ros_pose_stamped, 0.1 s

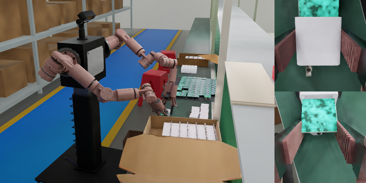R 481 57 21, 15 62 -77, 97 -23 1, 40. L 495 121 19, -4 -25 -97, -98 21 -1, 48. Camera 933 -1681 839, -32 88 -34, 94 34 0
right_pose: {position: {x: 0.4809, y: 0.0573, z: 0.0211}, orientation: {x: -0.738, y: -0.584, z: -0.267, w: 0.207}}
right_gripper: {position: 0.0403}
left_pose: {position: {x: 0.4953, y: 0.1214, z: 0.0191}, orientation: {x: 0.623, y: -0.771, z: 0.086, w: 0.097}}
left_gripper: {position: 0.0481}

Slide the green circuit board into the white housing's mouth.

right_pose: {position: {x: 0.4808, y: 0.0572, z: 0.0212}, orientation: {x: -0.738, y: -0.584, z: -0.267, w: 0.207}}
right_gripper: {position: 0.0332}
left_pose: {position: {x: 0.4929, y: 0.1171, z: 0.0203}, orientation: {x: 0.623, y: -0.770, z: 0.088, w: 0.100}}
left_gripper: {position: 0.0371}
